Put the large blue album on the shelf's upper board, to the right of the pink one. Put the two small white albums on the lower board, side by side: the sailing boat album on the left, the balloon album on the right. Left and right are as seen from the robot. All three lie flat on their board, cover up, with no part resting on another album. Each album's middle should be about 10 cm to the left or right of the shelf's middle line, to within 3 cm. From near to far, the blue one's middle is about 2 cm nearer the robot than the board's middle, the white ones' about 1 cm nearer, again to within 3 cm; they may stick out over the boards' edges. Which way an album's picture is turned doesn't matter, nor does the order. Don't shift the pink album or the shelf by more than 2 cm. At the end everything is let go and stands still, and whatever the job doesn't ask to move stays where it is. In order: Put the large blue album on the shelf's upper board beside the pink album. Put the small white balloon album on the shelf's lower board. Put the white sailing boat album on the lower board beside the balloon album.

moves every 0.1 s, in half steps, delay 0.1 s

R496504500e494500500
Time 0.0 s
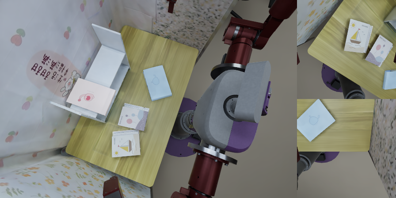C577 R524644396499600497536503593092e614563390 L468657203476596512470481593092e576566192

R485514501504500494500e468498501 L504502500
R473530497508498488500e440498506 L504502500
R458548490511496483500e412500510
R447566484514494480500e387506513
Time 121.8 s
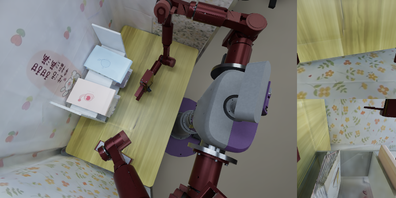C577 R478730308450499414500400501092e518644401 L460711227500599486588493453093e509565205

hold
hold
hold
hold
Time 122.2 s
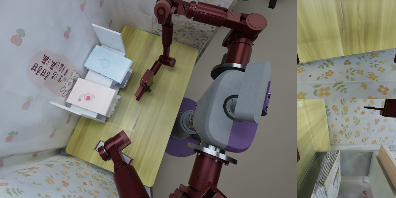C577 R478730308450499414500400501092e518644401 L460711227500599486588493453093e509565205

done
